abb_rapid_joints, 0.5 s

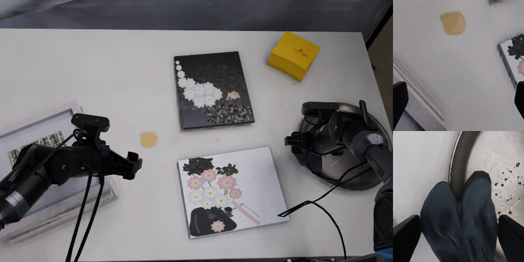R joints 0 96 -50 0 38 -1, 312 -340 59, 19 -2 -98, -8 -100 0, 73. L joints -27 77 -47 -15 40 2, 267 139 147, 34 -32 -88, -31 -93 22, 100. Camera 1 3 860, 42 -6 -91, -5 -100 4
T_ROB_R: MoveAbsJ [0.4,96.0,-49.9,-0.2,38.2,-1.0], vmax, fine, tool0;
T_ROB_R: g_MoveTo 73.5;
T_ROB_L: MoveAbsJ [-27.1,76.7,-47.0,-15.1,39.5,1.5], vmax, fine, tool0;
T_ROB_L: g_MoveTo 99.8;

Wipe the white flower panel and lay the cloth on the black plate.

T_ROB_R: MoveAbsJ [17.8,93.0,-46.6,-5.1,37.4,17.6], vmax, fine, tool0;
T_ROB_R: g_MoveTo 61.5;
